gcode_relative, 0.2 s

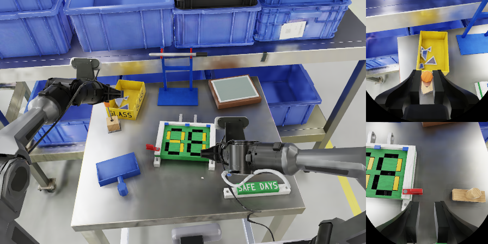R 263 -131 89, 62 -7 -78, -9 -100 2, 20. L 460 213 153, 72 -13 -68, -18 -98 0, 16. Camera -196 19 736, 67 -4 -75, -7 -100 -2

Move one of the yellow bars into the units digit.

T1 G91 G1 X29.2 Y0.9 Z-1.6 A0.4 B-2.3 C-1.3 S19.8
T2 G91 G1 X0.1 Y-0.1 Z12.5 A-0.2 B-0.1 C0.0 S0.0
